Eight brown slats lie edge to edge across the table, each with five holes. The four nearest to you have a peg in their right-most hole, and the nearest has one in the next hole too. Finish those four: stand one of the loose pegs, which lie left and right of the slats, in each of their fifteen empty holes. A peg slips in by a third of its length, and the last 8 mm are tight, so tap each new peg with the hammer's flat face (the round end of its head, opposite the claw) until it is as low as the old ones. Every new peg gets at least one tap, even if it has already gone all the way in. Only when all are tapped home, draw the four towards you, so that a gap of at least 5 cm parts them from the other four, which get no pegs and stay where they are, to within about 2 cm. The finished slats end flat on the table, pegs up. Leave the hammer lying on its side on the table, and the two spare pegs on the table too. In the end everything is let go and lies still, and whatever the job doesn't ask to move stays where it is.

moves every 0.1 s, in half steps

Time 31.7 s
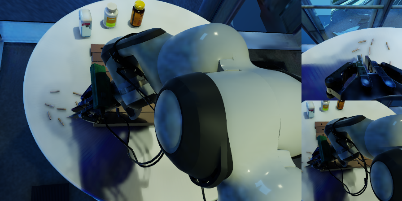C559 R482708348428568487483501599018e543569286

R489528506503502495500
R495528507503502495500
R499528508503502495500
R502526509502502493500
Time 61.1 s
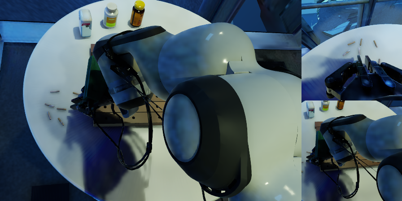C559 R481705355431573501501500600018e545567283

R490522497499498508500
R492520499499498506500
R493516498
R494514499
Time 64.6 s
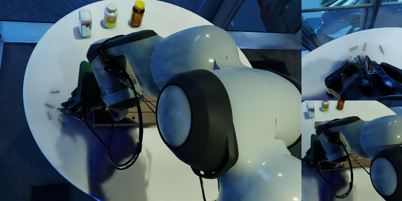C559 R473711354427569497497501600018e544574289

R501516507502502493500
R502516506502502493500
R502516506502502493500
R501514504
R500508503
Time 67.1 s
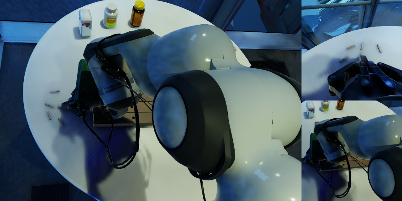C559 R474710357430572499499500600004e542572288

R511386491500492472496
R518388481499488460496
R530414474500488452496
R542438472501488446496
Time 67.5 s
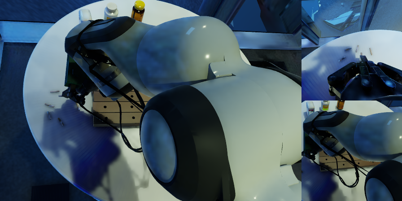C559 R475697359445583497494499600004e537564279

R550460473502490445496
R557476478502490445496
R556482481503492446496
R556484484505492445496
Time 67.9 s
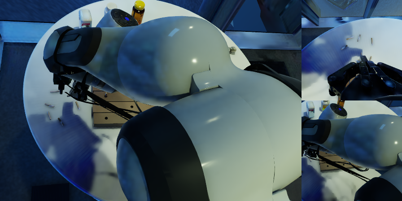C559 R481695359471596497488500599004e531560273

R553482483505490445496
R550480483505490445496
R550480483503490446496
R553480483503492446496
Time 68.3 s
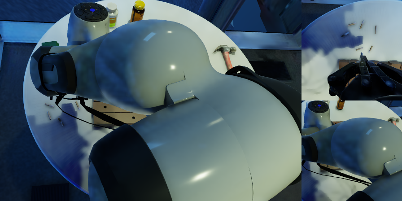C559 R487694359498600501483498599004e525560269

R556480487505492445496
R557480488507492444496
R555482489507492444496
R555486492507492444496
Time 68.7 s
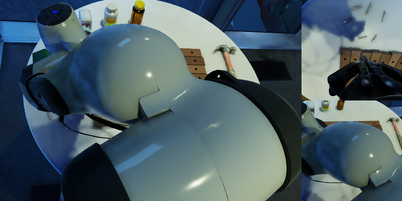C559 R493692358524597507478498597004e520560266

R554492498509492444496
R557496501511492443496
R555506502511492443496
R552514502511494446496
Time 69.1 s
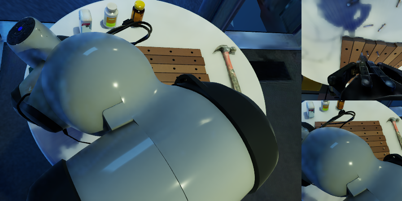C559 R499693357547587514473499596004e514562265

R547524504511494453496
R541526506509496460496
R536522507506498469496
R532516508506498475496
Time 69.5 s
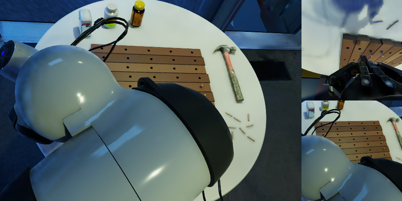C559 R502698357560578520470499595004e507567266

R527510509504498479496
R525506506502498480496
R522502503502500483496
R520502502502500486496
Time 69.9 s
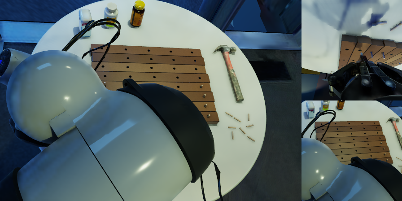C559 R504701357564574522469499595004e504570267

R520504502501500489496
R520500502500500490496
R518498501500500490496
R517496502501500492496
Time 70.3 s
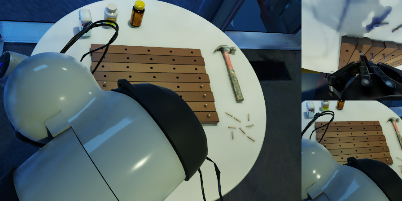C559 R504702358565573522469499595004e503572267

R517494502501500492496
R516494500499500493496
R516492500499500493496
R517492499499500493496
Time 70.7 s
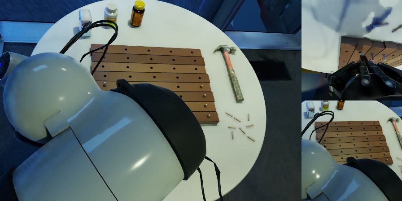C559 R504703358565573522469499595004e503572267

R517492499499500493496
R514494499499500493496
R512496499
R506498498
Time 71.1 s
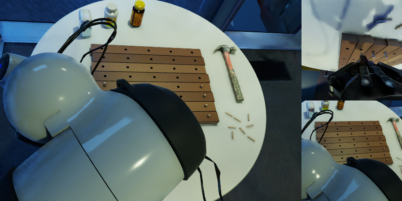C559 R506702358567571522469500595004e503572267

hold
hold
hold
hold
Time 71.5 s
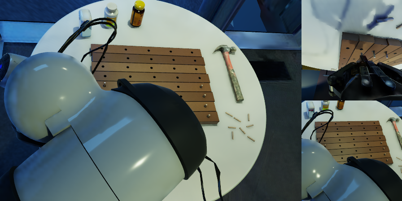C559 R506702358567570522469500595004e503572267

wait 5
R500500500
R500502500
R499504498
R500506500
R500508500
R500510500
R500510500
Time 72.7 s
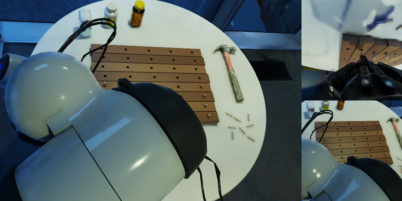C559 R506702357567571522469500595004e503572268

R500512500
R500512503
R500510503
R500510503
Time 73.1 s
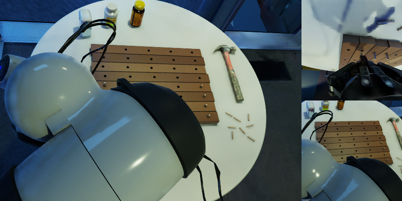C559 R506703357568571521469501595004e503572268

R498508504
R498508504
R498506504
R498506504
R497506502
R498504501
hold
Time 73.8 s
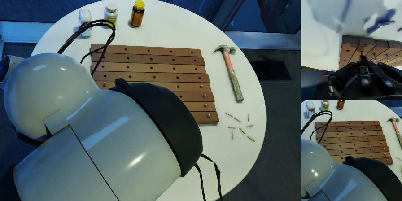C559 R506703357568570522469501595004e503573268

hold
hold
hold
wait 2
R500500500
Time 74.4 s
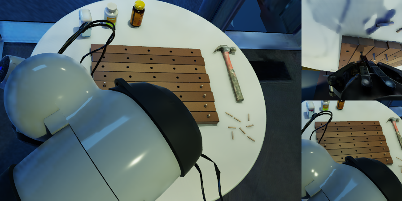C559 R506704358567571522469500595004e503573268

R500502500
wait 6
R500502500
R500504500
R500504500
R500504500
R500504500
R500504500
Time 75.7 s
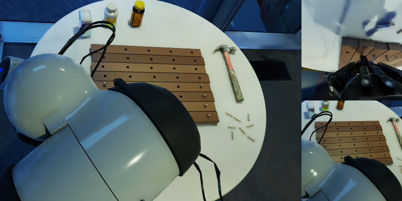C559 R506705358567571522469500595004e502574269

R500506500
R500506500
R501506502
hold
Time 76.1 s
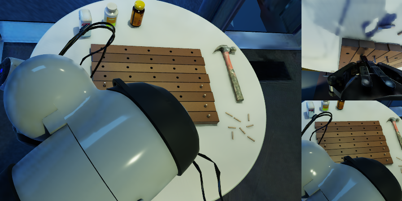C559 R506705357567571522469500595004e502574269

hold
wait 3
R498500501
R500502500
R500502500500500500514
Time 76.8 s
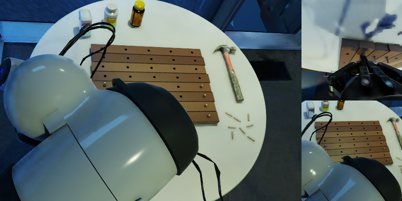C559 R506706358567571522469500595004e502574269

R500502500500500500514
R500500500500500500513
hold
R498480501
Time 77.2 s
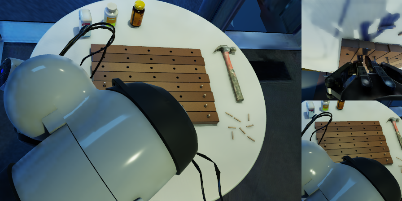C559 R506706358567571522469500595018e502574269

R500460500
R497440500498502507500
R499422496494502512500
R492424493489502524500
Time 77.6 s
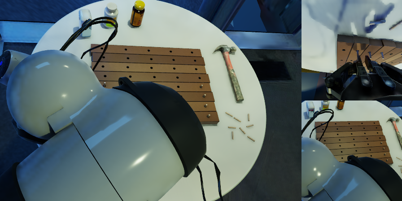C559 R504701360565573522470498595018e504572268

R491434489483502534500
R483456488481500543500
R474476487480498549500
R467486488480498552500
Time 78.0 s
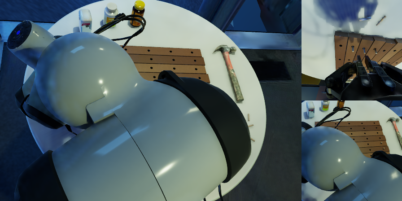C559 R502695363549586516472498596018e512566268

R462492487480498552500
R459492489481498550500
R457492491481496550500
R457490493483496549500
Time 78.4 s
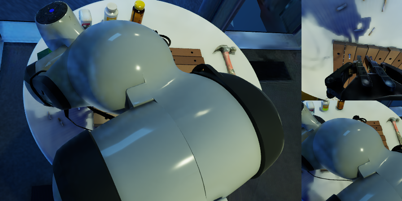C559 R496695365526596507474500597018e519564271

R455490495484496551500
R455488498484496551500
R454488500486496550500
R454488503487496551500
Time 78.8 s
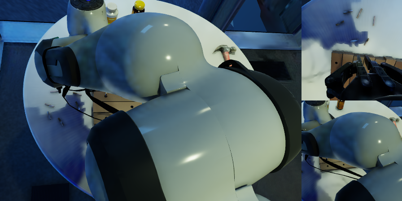C559 R491695366500600500475501597018e526563274

R452488504487498551500
R449492507487498551500
R449496510487496551500
R446504509486496550500
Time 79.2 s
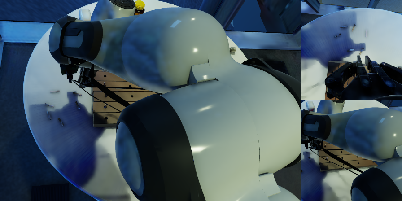C559 R485693368475597495477499597018e533564278

R446508509486496550500
R447516507486496550500
R445520505486496550500
R450528504485494545500
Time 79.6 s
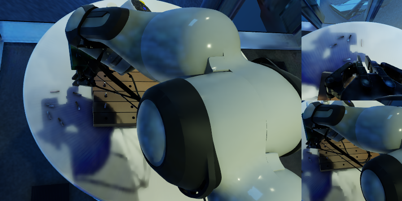C559 R480696371453588490478499598018e538569285

R452532504487494541500
R454534503489494537500
R456532502490496533500
R463520499493494526500
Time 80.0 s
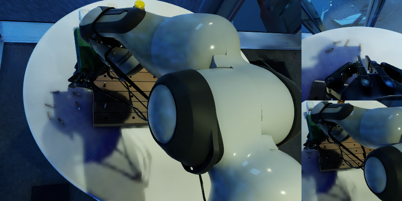C559 R477703372440579487479500598018e542576291

R466514496495494522500
R469508496495494519500
R471506495494496518500
R474504493495496517500
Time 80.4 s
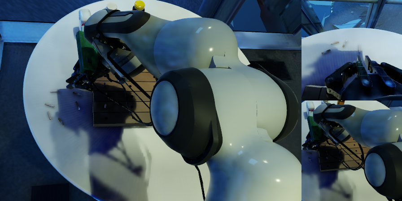C559 R475706373436575486479500598018e544581295

R477504490496494514500
R479506489496494514500
R479504489497494512500
R479502489496494511500
